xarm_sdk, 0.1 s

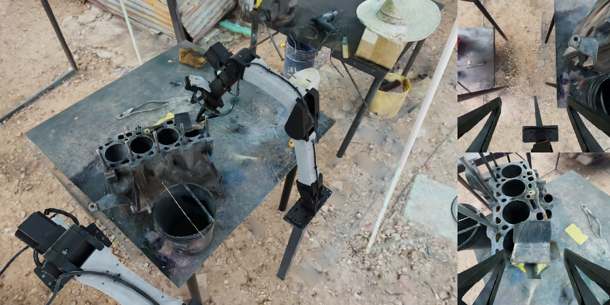R 432 -194 293, 38 60 -71, 83 -55 -2, 90. L 281 352 308, 47 0 -88, 0 -100 0, 98. Camera -174 332 1052, 41 -47 -78, -75 -66 0
right.set_servo_cartesian([431.6, -194.3, 293.0, -178.7, -45.0, 55.4])
right.set_gripper_position(778)
left.set_servo_cartesian([280.6, 352.2, 308.1, 179.7, -28.2, 0.3])
left.set_gripper_position(850)

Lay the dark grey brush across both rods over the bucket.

right.set_servo_cartesian([429.8, -192.6, 277.9, -177.8, -48.4, 54.7])
right.set_gripper_position(784)
left.set_servo_cartesian([280.7, 352.2, 308.3, 179.7, -28.3, 0.3])
